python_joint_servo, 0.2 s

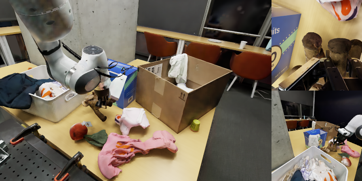R joints -20 40 17 -121 -9 175 -111, 639 10 121, 30 15 -94, -88 -33 -33, 25. Camera 169 -445 612, 73 43 -52, 54 -84 7
arm.servo_j([-0.353, 0.694, 0.304, -2.107, -0.156, 3.059, -1.932])
arm.gripper.move(0.025)

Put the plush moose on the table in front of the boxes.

arm.servo_j([-0.309, 0.742, 0.265, -2.072, -0.176, 3.085, -1.928])
arm.gripper.move(0.000)
